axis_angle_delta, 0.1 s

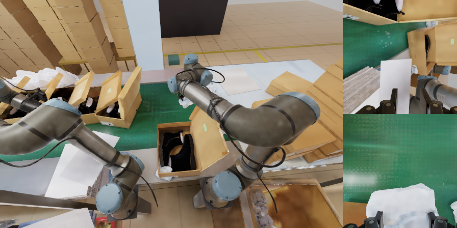R 551 -171 235, 0 0 -100, 10 -99 0, 58. L 419 588 309, -21 -81 -55, -14 -53 83, 35. Camera -93 -16 912, 62 -4 -79, -9 -100 -2

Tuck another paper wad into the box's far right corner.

right position: -5.9 3.6 -0.5; rotation: -0.47 -0.17 -0.87 5.0; gripper: 1.9
left position: 0.2 -2.5 -5.7; rotation: -0.96 0.27 -0.05 11.7; gripper: 3.5
